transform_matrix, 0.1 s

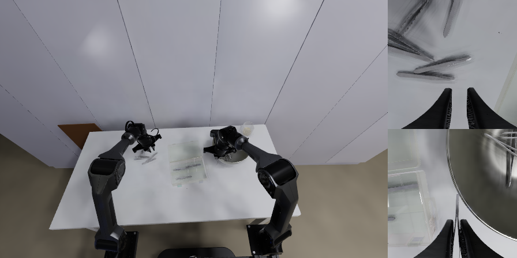R 358 -132 122, 8 11 -99, 1 -99 -11, 6. L 439 225 89, 8 -9 -99, 48 -87 12, 13. Camera -85 -7 913, 62 -1 -78, -4 -100 -1
right matrix: 0.997 0.013 0.078 0.358 0.004 -0.994 0.110 -0.132 0.079 -0.109 -0.991 0.122; gripper: 0.006
left matrix: 0.875 0.478 0.077 0.439 0.483 -0.871 -0.091 0.225 0.023 0.117 -0.993 0.089; gripper: 0.013

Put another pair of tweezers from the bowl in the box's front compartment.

right matrix: 0.982 -0.169 0.086 0.350 -0.180 -0.973 0.146 -0.111 0.059 -0.159 -0.986 0.126; gripper: 0.000
left matrix: 0.927 0.368 0.067 0.448 0.372 -0.926 -0.067 0.239 0.038 0.087 -0.996 0.085; gripper: 0.012
